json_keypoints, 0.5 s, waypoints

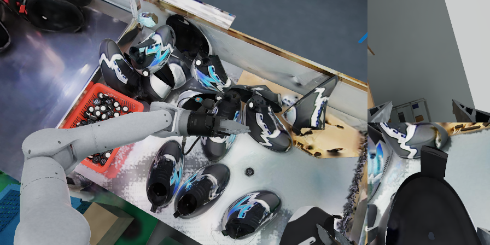R 319 -372 148, 57 58 -58, 24 -80 -56, 71. L 425 -32 314, 23 -94 25, -26 19 95, 44. Camera 152 15 992, 31 16 -94, 45 -89 0
{"right": {"points": [250.8, -441.9, 218.4, 307.9, -336.0, 173.6, 329.7, -408.4, 122.9]}, "left": {"points": [397.1, 80.5, 283.8, 416.8, -26.1, 344.3, 433.1, -38.3, 283.9]}}

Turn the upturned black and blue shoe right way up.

{"right": {"points": [255.7, -412.3, 217.3, 314.8, -345.5, 132.8, 324.4, -394.4, 117.1]}, "left": {"points": [396.0, 77.7, 292.6, 411.4, -41.8, 322.2, 431.0, -37.4, 261.9]}}
